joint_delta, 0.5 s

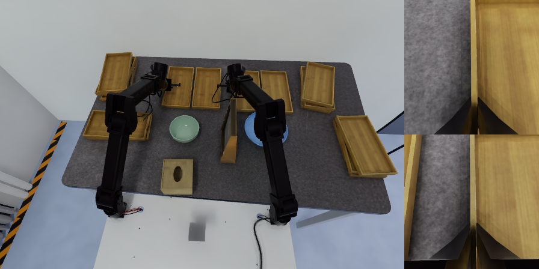R joints 16 148 124 -28 12 14, 623 -158 25, 64 -2 -77, -4 -100 0, 5. L joints -11 144 118 -21 -8 -7, 631 198 20, 66 1 -75, -2 -100 -2, 5. Camera -135 -31 834, 50 3 -86, 4 -100 -1

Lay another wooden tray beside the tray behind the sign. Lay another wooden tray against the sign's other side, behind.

R498500499514487495495 L500499501504498498495
